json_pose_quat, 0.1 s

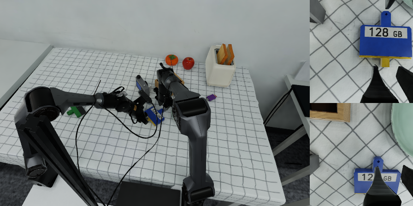R 384 -136 59, 4 -1 -100, -67 -74 -2, 36. L 315 -45 48, 33 -31 -89, -68 -73 0, 33. Camera -158 -172 766, 61 9 -78, 16 -99 1
{"right": {"position": [0.384, -0.136, 0.059], "rotation": [0.003, -0.933, 0.360, -0.018], "gripper": 0.036}, "left": {"position": [0.315, -0.045, 0.048], "rotation": [0.084, 0.904, -0.357, 0.218], "gripper": 0.033}}

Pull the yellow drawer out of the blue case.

{"right": {"position": [0.388, -0.132, 0.052], "rotation": [-0.009, -0.930, 0.367, -0.015]}, "left": {"position": [0.316, -0.052, 0.051], "rotation": [0.089, 0.901, -0.359, 0.227], "gripper": 0.032}}
